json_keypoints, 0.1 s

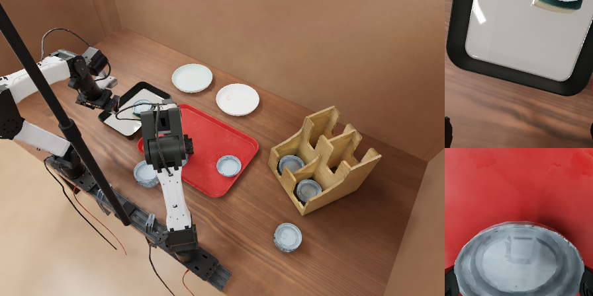R 257 -3 22, -1 -1 -100, 69 -72 0, 81. L 215 283 148, 15 3 -99, 27 -96 1, 95. Camera -165 -501 965, 48 33 -81, 57 -82 0
{"right": {"points": [257.8, -0.7, 141.9, 221.6, 33.9, 21.8, 291.7, -38.9, 22.2]}, "left": {"points": [196.8, 279.2, 266.5, 230.7, 227.7, 148.6, 200.0, 338.2, 147.3]}}

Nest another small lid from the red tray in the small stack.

{"right": {"points": [260.9, -16.7, 182.3, 234.6, 22.7, 62.1, 295.5, -50.6, 62.6]}, "left": {"points": [214.9, 208.7, 257.8, 235.2, 151.8, 139.2, 222.9, 266.5, 138.1]}}
